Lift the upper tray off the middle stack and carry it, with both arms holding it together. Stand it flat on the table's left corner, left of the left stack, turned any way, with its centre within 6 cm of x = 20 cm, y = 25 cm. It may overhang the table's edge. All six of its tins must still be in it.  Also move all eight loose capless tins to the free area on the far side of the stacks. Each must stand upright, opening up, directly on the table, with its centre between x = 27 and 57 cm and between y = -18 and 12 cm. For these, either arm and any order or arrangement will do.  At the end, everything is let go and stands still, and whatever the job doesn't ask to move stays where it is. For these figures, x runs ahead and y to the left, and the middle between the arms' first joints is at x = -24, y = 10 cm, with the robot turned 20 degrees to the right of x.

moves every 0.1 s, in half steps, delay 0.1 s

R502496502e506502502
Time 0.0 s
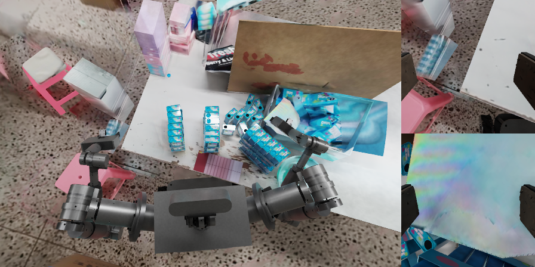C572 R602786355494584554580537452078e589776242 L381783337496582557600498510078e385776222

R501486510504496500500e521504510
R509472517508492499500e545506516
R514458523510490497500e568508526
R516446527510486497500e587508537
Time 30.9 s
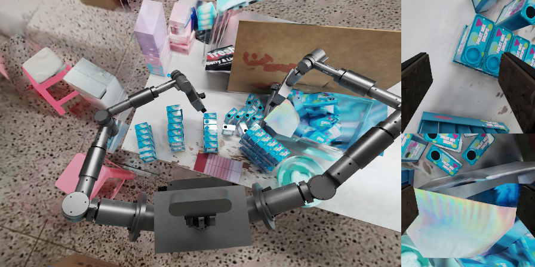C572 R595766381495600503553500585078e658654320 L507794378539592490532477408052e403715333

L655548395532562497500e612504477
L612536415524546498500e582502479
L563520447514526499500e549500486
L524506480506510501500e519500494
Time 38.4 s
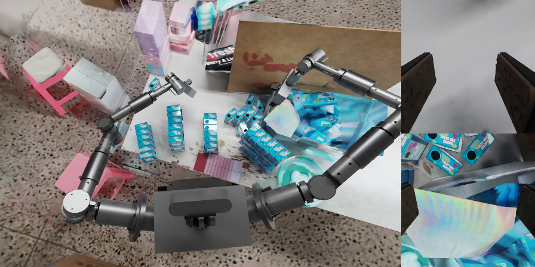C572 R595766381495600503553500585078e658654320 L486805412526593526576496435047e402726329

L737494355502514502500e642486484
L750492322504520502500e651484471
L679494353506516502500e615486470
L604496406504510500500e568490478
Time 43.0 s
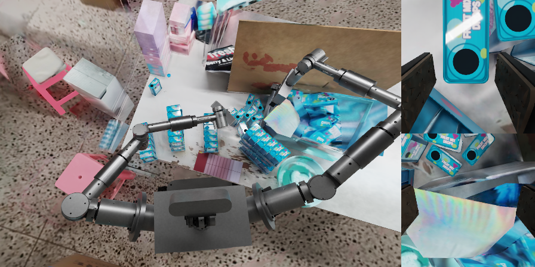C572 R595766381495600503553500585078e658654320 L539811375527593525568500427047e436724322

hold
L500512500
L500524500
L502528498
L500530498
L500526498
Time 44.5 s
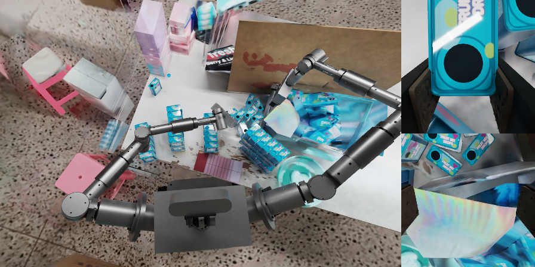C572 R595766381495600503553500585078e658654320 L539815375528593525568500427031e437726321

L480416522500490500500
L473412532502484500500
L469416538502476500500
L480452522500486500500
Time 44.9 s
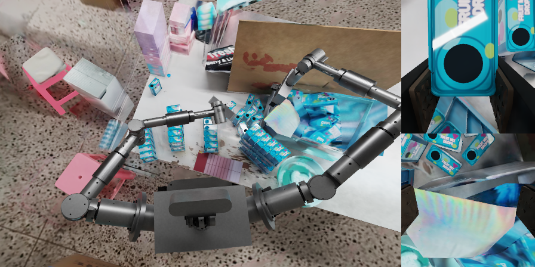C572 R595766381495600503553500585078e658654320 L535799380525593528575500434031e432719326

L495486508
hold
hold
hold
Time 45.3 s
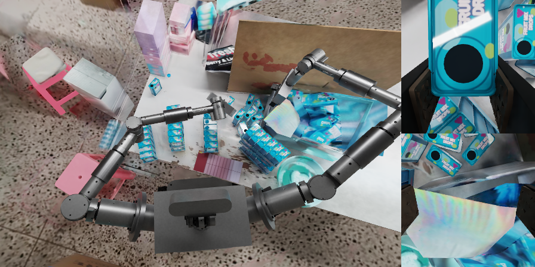C572 R595766381495600503553500585078e658654320 L533794382524593529578500437031e429717327

hold
L465506539500490498500e480512504
L364524631499466494500e423542512
L227560710499440494500e363572508
L302548634498458496500e403550502
L250572613498454502500e395554487
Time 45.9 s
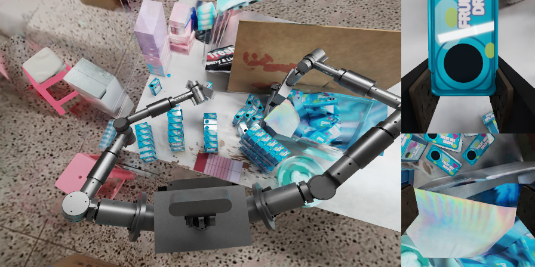C572 R595766381495600503553500585078e658654320 L500801410518592535592497460031e413726328

L163594618499444506500e370566475
L266568565497462508500e413540481
L378540516498480504500e457522486
L441516511500492500500e477512492
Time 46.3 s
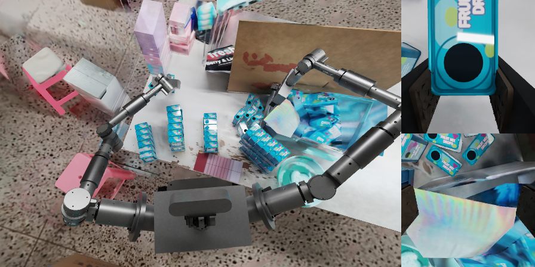C572 R595766381495600503553500585078e658654320 L451814427505593538599500488031e395735325

L474508504
hold
hold
hold
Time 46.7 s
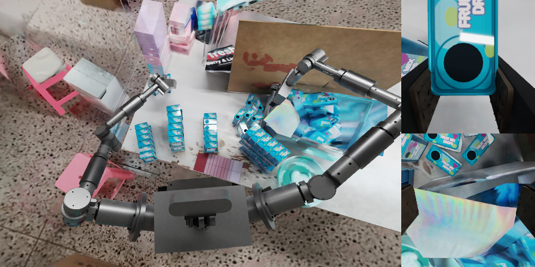C572 R595766381495600503553500585078e658654320 L445816428503593537600500491031e392736324

hold
L500506496
L503514492
L504508494500500500516
L500504498500498500516
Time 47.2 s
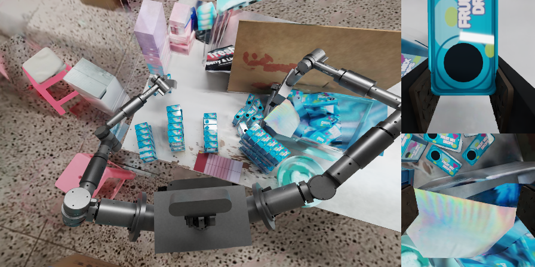C572 R595766381495600503553500585078e658654320 L445817427504593537600500490036e392737324

L500500500500498500505
hold
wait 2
L500474504
L499446510
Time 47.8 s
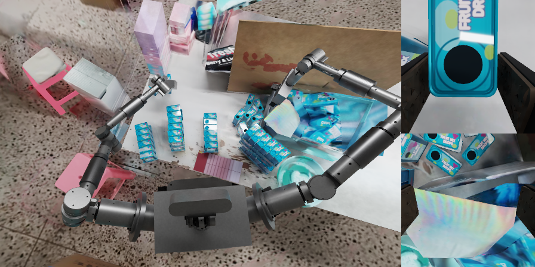C572 R595766381495600503553500585078e658654320 L446817427504593537600500491047e392737324

L505438510500504500513
L514440505500506500513
L510466503
L502492500
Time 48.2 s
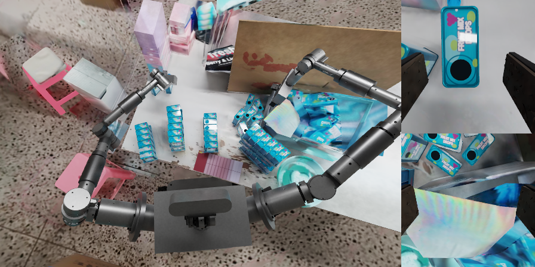C572 R595766381495600503553500585078e658654320 L447805429505593537599500489060e391733326

L500500500
hold
L516498497500500498500e502498500
L557490489501500490500e512492505
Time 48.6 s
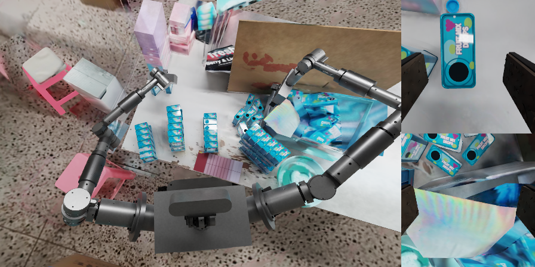C572 R595766381495600503553500585078e658654320 L448805429505593537599499489060e392732327

L610482477500500482500e525482510
L658474463496500474500e541472515
L692470442493500467500e551464516
L708468417489498467500e557458517
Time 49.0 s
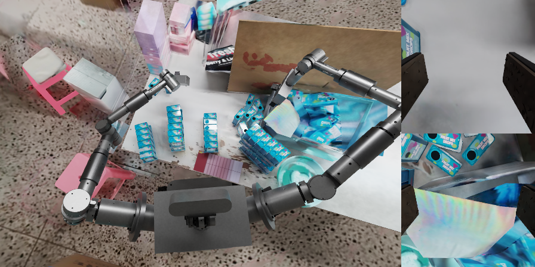C572 R595766381495600503553500585078e658654320 L474801422519592535598483490060e397728329

L710470395483498466500e565454516
L705474375477496466500e567452512
L686482361472492472500e570448508
L661490357470490477500e570450504
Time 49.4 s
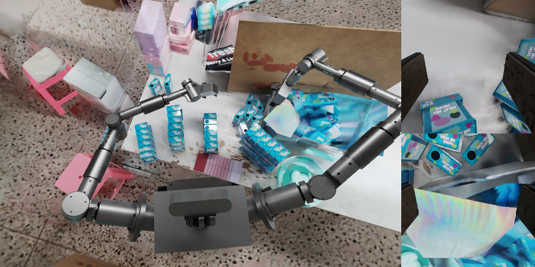C572 R595766381495600503553500585078e658654320 L518796398541588523591458499060e411718332

L632500361467488481500e564452499
L605508370469486487500e558456497
L577510392475486492500e551462494
L555512414478488494500e541468493
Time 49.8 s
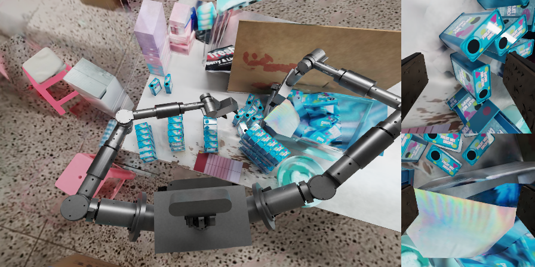C572 R595766381495600503553500585078e658654320 L544797369551586507584449520060e423709332

L535510439482488496500e531478495
L519506465490492499500e518488496
L507502487e508496499
hold
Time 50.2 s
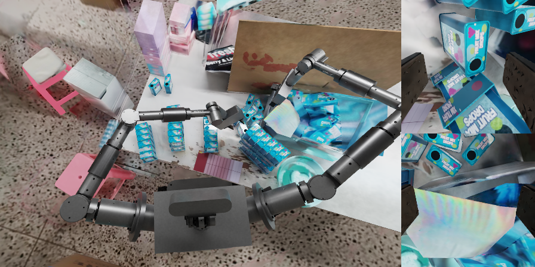C572 R595766381495600503553500585078e658654320 L551799357552585501581450531060e429705331

hold
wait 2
L508508501
L516516503
L520520500
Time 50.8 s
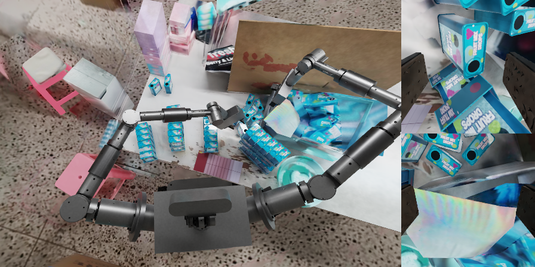C572 R595766381495600503553500585078e658654320 L552799358552585502581450531060e431705330

L518518500
L516520497
L516522497
L516524499
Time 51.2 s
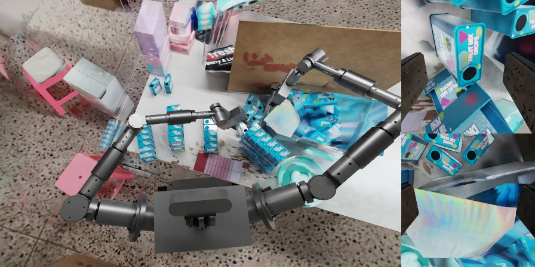C572 R595766381495600503553500585078e658654320 L556804358552585502581450531060e436709327

L516524497
L512520497
L512522497
L514524499
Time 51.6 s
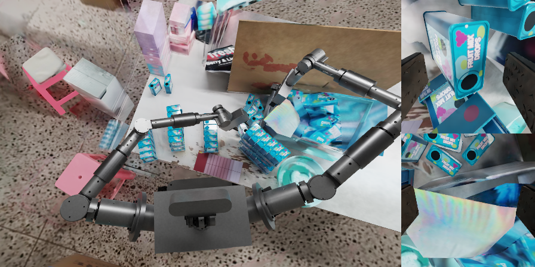C572 R595766381495600503553500585078e658654320 L559808358552585502581450531060e440713324

L514524495
L516524495
L514520497
L506510497500500500465
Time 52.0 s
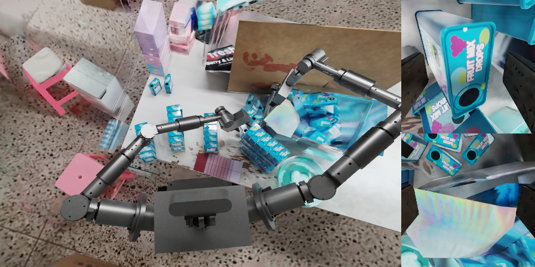C572 R595766381495600503553500585078e658654320 L562813358552585502581450531060e445717319

L502504496500500500465
L500500500500500500483
L500500500500500500486
L500500500500500500486
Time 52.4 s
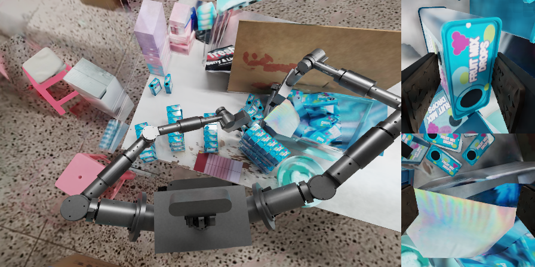C572 R595766381495600503553500585078e658654320 L563813358553585502580449531039e446718319

L500500500500500500486
L488500499
L476500498
L470500501
L480500502
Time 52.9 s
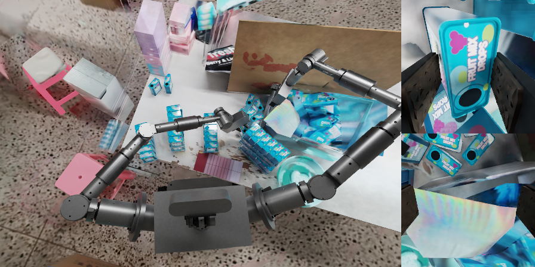C572 R595766381495600503553500585078e658654320 L561813357553585502580449531038e443717321

L478500500
L472502498
L470502499
L474502500
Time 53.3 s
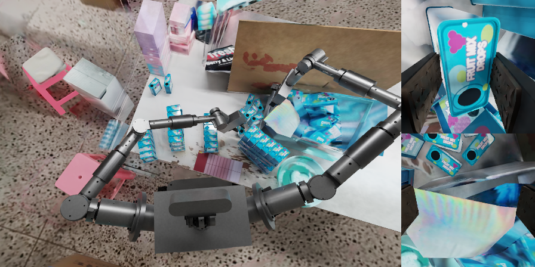C572 R595766381495600503553500585078e658654320 L556813357553585502580449531037e437715325

L478502502
L480502500
L480484496
L476468494
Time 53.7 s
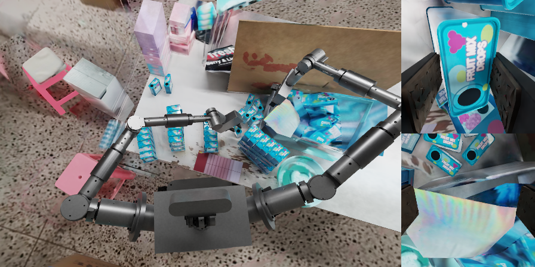C572 R595766381495600503553500585078e658654320 L551813356553585502580449531036e431713328

L467448489
L461428489
L457424484
L458426478
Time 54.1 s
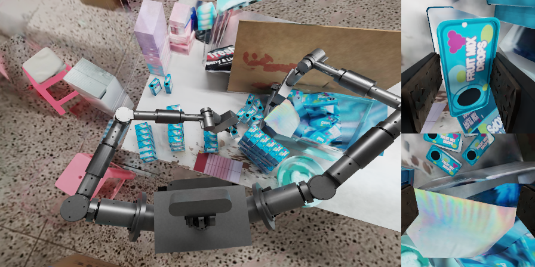C572 R595766381495600503553500585078e658654320 L543802352552586501581451532036e422703333

L458426478
L458428476
L456430470
L457432466
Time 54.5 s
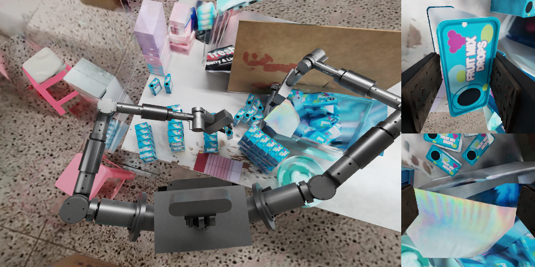C572 R595766381495600503553500585078e658654320 L534787346552585501581450532036e411690336

L477462484
L494490499
hold
hold
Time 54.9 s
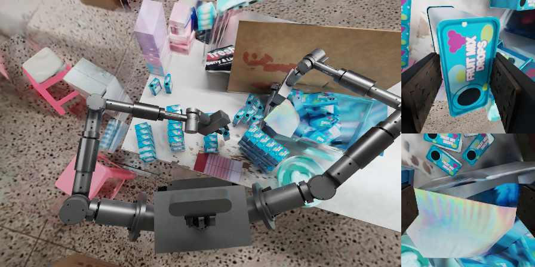C572 R595766381495600503553500585078e658654320 L530780343552585502581450531036e403685337

L471496556500490502490e474510502
L380498687498466504490e405534502
L242516799493438509490e332558488
L309518695495456508490e389538487
L249534663491454509490e382534470
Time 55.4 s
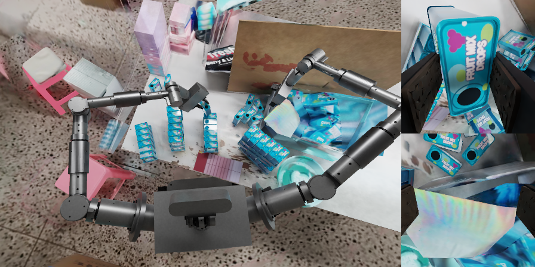C572 R595766381495600503553500585078e658654320 L499781383546588514572454553036e384691336

L314526609491468507490e416526477
L257538602491462511490e405526464
L273532573489468509490e413524463
L366520539494480505490e454510478
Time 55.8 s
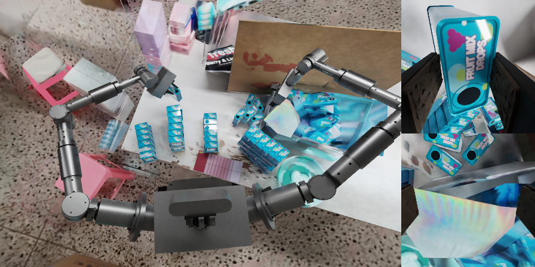C572 R595766381495600503553500585078e658654320 L452787407536592519558463573036e366697330

L484506501
hold
hold
hold
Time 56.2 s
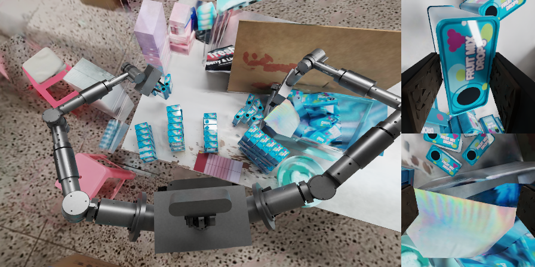C572 R595766381495600503553500585078e658654320 L442789410533593518554465577036e360699327

L477548488e487520491
L437636461500500502490e464556473
L426656444e461562467
L459584464e479532482
L491516493
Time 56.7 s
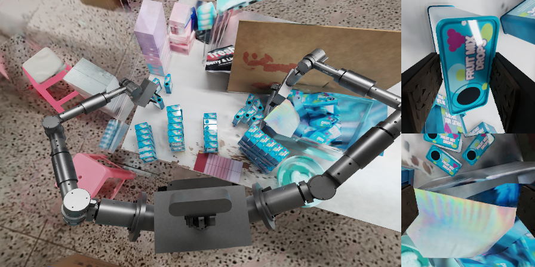C572 R595766381495600503553500585078e658654320 L432812402532593518554466577036e355707323

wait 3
L500504500
L500510500
L500508500498500500518
L502502500498500500518
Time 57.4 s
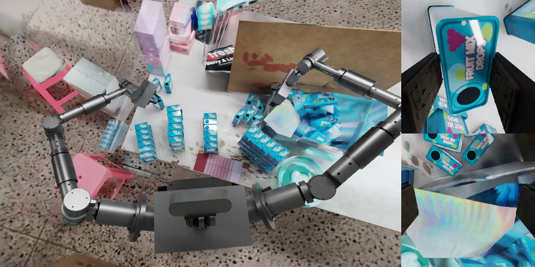C572 R595766381495600503553500585078e658654320 L432813403533593518554466577041e354707323

L502500500500500500506
hold
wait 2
L498476500
L496452500
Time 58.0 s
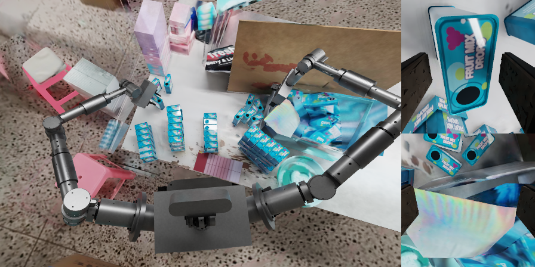C572 R595766381495600503553500585078e658654320 L432813402533593518554466577053e355707323

L506438519502504500500
L517432536502508500500
L528436549500514500500
L531444555500520500500
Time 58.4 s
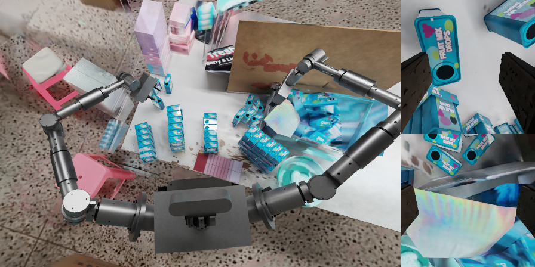C572 R595766381495600503553500585078e658654320 L433800407533593517558466574053e356703325

L519468534500512498500
L509492507
hold
hold
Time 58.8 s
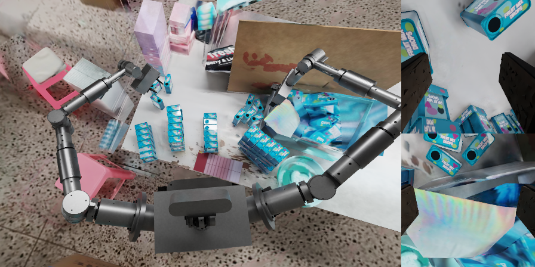C572 R595766381495600503553500585078e658654320 L437794413536592514562465570053e363702328

hold
L516502499502506502500e510500505
L558514497507518507500e539508515
L613524493515536513500e576514526
L666530482523554518500e614518534
